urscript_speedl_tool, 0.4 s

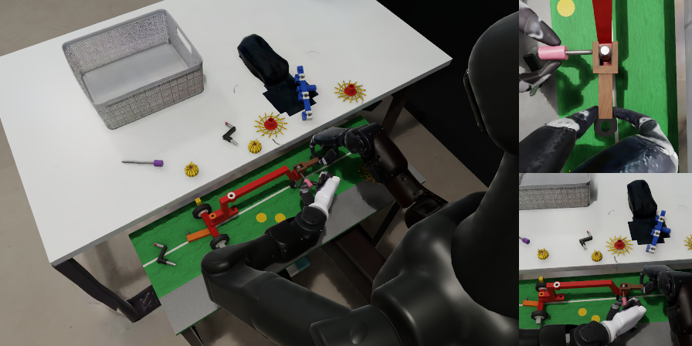R 160 920 639, -25 95 -16, -48 3 88, 13, tips 1 92 166, -1 127 181, -14 93 121, -32 100 124, -51 106 119. L 133 922 565, -47 38 80, 88 29 38, 13, tips -3 104 161, -4 143 167, 12 111 112, 28 109 113, 48 110 110. Camera 882, 0 84 55, 100 0 0

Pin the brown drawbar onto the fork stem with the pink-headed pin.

speedl(in_tool([0.000, 0.000, 0.000, 0.00, 0.00, 0.00]), a=5) # right
rq_move(255) # right
set_thumb([0.000, 0.000, 0.000]) # right
set_index([0.000, 0.000, 0.000]) # right
set_middle([0.000, 0.000, 0.000]) # right
set_ring([0.000, 0.000, 0.000]) # right
set_little([0.000, 0.000, 0.000]) # right
speedl(in_tool([0.000, 0.000, 0.002, 0.00, 0.00, 0.00]), a=5) # left
rq_move(255) # left
set_thumb([0.000, 0.000, 0.000]) # left
set_index([0.000, 0.000, 0.000]) # left
set_middle([0.000, 0.000, 0.000]) # left
set_ring([0.000, 0.000, 0.000]) # left
set_little([0.000, 0.000, 0.000]) # left
